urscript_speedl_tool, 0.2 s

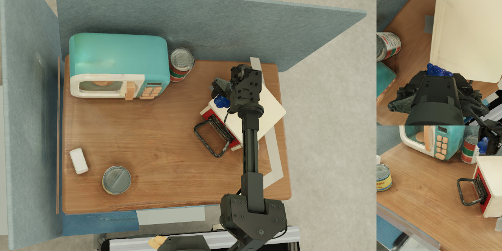R 309 787 251, 3 100 2, 77 -1 -64, 40. Camera 932, 27 94 22, 96 -27 0

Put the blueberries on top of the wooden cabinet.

speedl(in_tool([0.126, 0.057, 0.011, 0.00, 0.00, 0.02]), a=5)
rq_move(84)
